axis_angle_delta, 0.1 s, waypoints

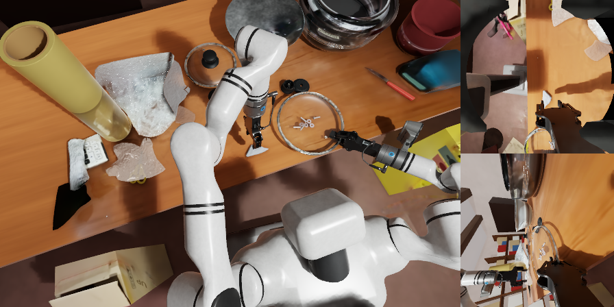R 303 -234 26, 69 65 -31, -22 -21 -95, 8. L 338 30 86, -17 -1 -98, 98 7 -17, 46. Camera 94 164 801, 29 -8 -95, -26 -97 0

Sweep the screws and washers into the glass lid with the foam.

right position: 0.2 -0.3 -0.2; rotation: -0.39 -0.07 -0.92 0.5; gripper: 0.0
left position: -0.1 -0.1 0.0; rotation: 0.13 0.51 0.85 0.3; gripper: 4.6
